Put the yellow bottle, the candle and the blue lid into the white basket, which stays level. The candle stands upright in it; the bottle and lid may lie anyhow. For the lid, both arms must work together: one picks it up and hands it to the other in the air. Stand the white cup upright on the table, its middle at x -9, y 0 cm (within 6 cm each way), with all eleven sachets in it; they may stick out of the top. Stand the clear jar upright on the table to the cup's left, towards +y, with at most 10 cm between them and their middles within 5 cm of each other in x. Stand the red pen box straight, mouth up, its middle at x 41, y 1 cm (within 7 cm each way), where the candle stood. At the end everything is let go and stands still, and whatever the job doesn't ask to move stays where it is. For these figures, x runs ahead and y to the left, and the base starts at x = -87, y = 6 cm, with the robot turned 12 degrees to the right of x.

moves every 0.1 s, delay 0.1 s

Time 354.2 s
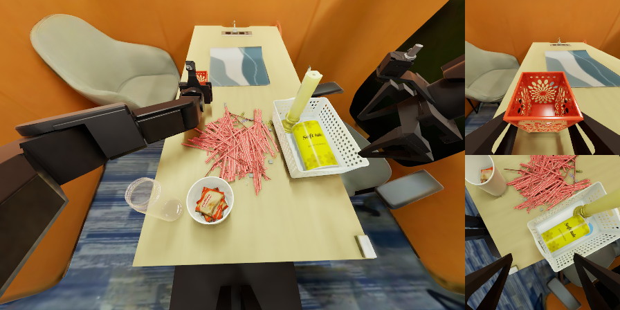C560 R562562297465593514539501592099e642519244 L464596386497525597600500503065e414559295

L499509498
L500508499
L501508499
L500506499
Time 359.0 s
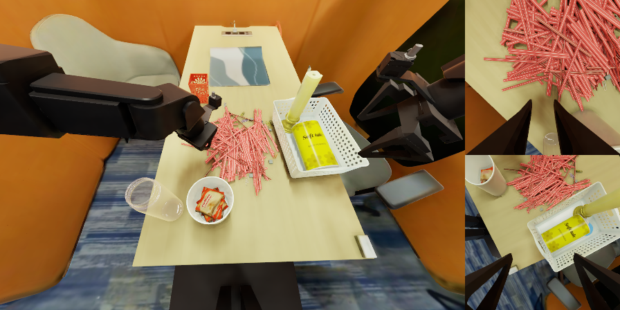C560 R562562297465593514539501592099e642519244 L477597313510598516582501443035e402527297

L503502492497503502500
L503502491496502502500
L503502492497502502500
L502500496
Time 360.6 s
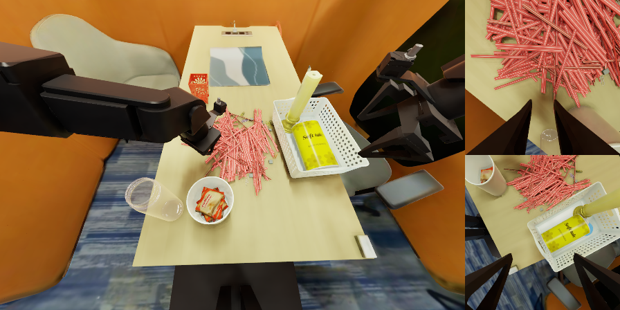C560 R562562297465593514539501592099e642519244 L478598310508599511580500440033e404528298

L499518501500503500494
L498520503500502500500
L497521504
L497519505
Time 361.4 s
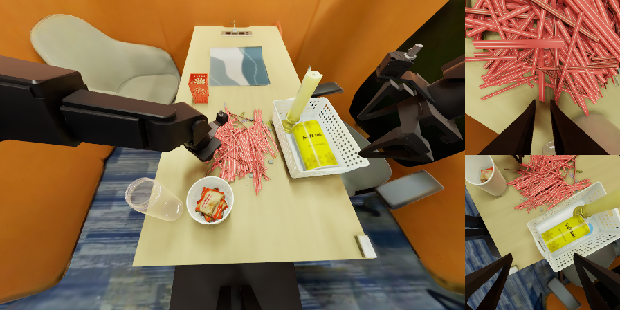C560 R562562297465593514539501592099e642519244 L479608309509599509577499436023e405532298

L499511503
L499510504
L498510504
L498510504
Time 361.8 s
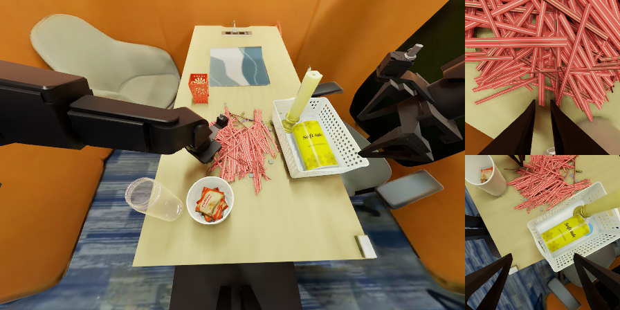C560 R562562297465593514539501592099e642519244 L479611309509599509577499436023e405534298

L499509504
L499507504
L499505503
L499503504
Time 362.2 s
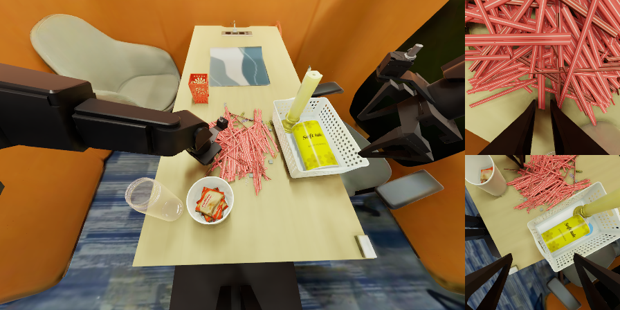C560 R562562297465593514539501592099e642519244 L478612309509599509577499436023e406535298

L499503504
L499503502
L500502502
hold
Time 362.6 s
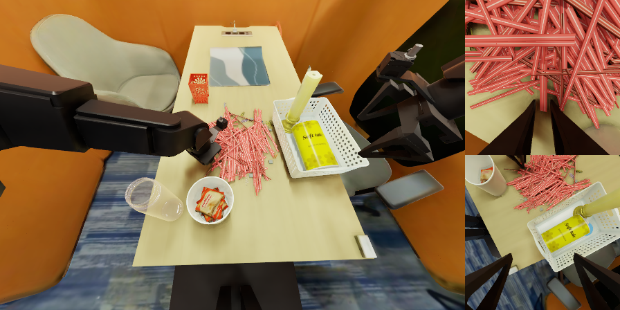C560 R562562297465593514539501592099e642519244 L478613310509599510577499437023e406536298

hold
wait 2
L500499500500500500494
L500499500500500500494
L500499500500500500488
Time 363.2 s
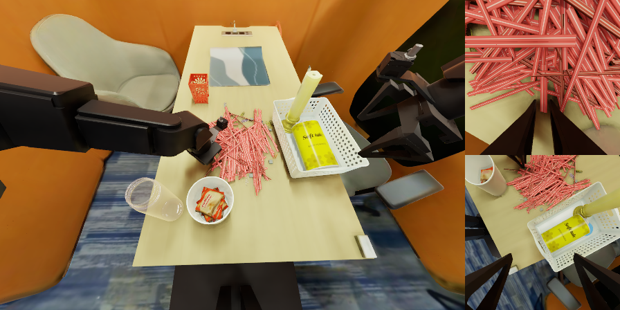C560 R562562297465593514539501592099e642519244 L478613310509599510577500437019e406536298

L500499500500500500490
L500499500500500500493
L500499500500500500495
hold
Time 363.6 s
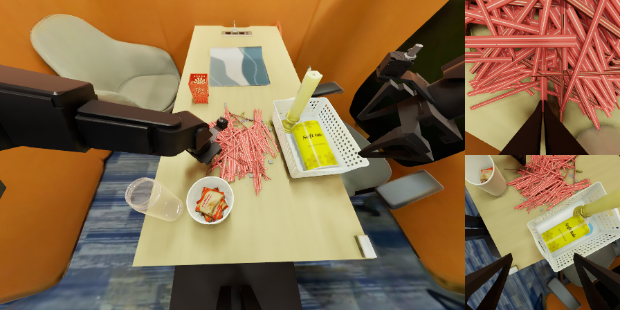C560 R562562297465593514539501592099e642519244 L478613310509599510577500437000e406536298

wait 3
L500499501500499500504
L501500502
L502500503500498500500
L503500504500497500500
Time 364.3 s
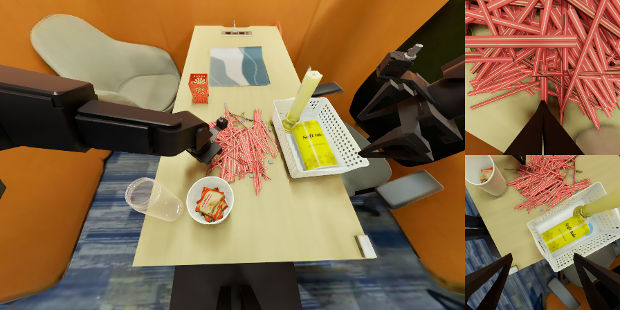C560 R562562297465593514539501592099e642519244 L478613310508599510578500437000e406536299

L504500506500496500500
L504500506500496500500
L504501505499495500500
L503501505498495500500
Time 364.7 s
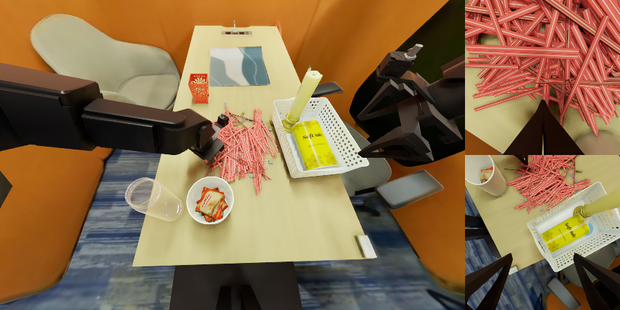C560 R562562297465593514539501592099e642519244 L480613313508599512580501440000e408536299

L503501504498496500500
L503501504499496500500
L502501502499497500500
L502502501
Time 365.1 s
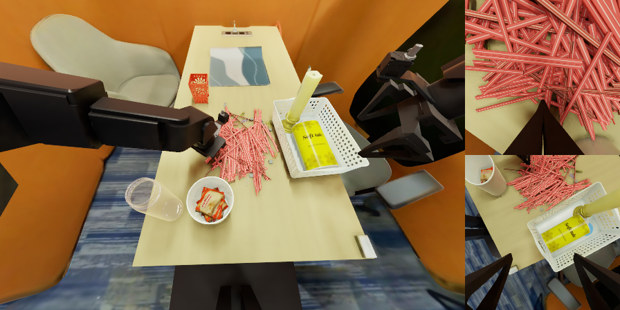C560 R562562297465593514539501592099e642519244 L481613315507599513583501444000e409537300

hold
hold
hold
hold
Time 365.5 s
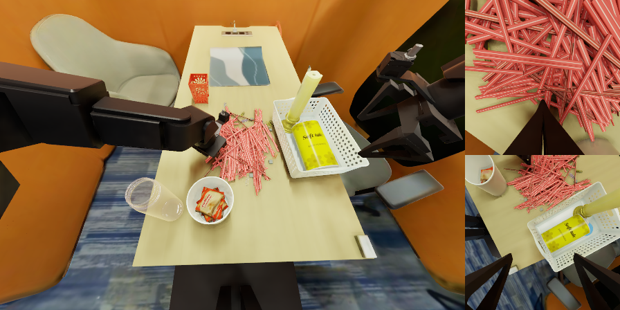C560 R562562297465593514539501592099e642519244 L481613315507599513583501445000e409537300

hold
hold
L497500493499504500522
L495498488499508500522
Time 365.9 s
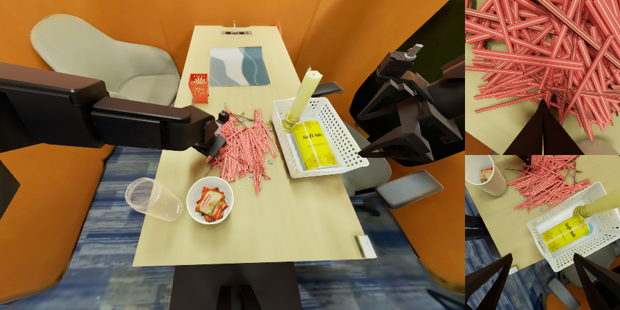C560 R562562297465593514539501592099e642519244 L481613315507599512583500444003e409537300

L491498487500509500516
L489497489501507501500
L485499493
L486500494
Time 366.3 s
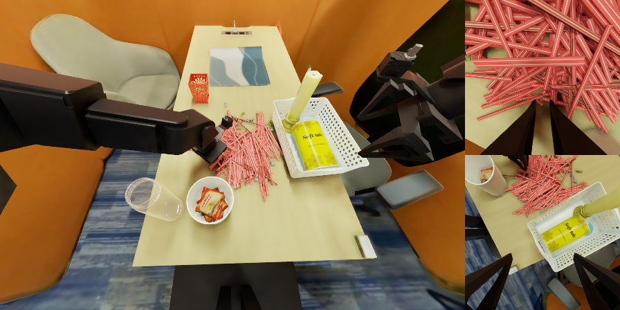C560 R562562297465593514539501592099e642519244 L482613311510599509577498436021e408537300

L487500496
L488501498
L489503500
L489503501
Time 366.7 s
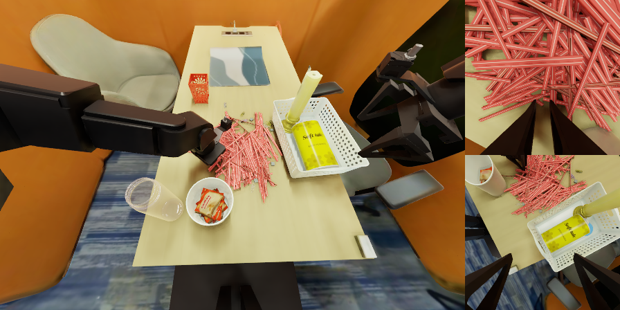C560 R562562297465593514539501592099e642519244 L482613309510599510576498436021e408537299

L489504501
L489505500
L489506500
L489506500
L489506500
L489506500
L489506500
L489506500
L489506500
L489506500
L489506500
L489506500
L489506500
L489506500
L489505500
L489506500
L494499502500499501500
L500493504500500500500
L500489505
L498486505
L497485504
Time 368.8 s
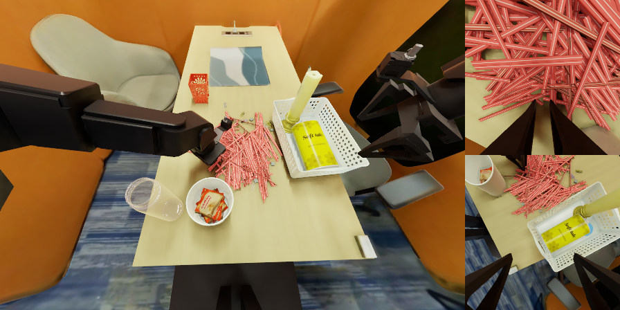C560 R562562297465593514539501592099e642519244 L481613309510599508576498435021e408536299

L498482506
L499485502501500500500
L499489500500500501500
L499492497499499502500
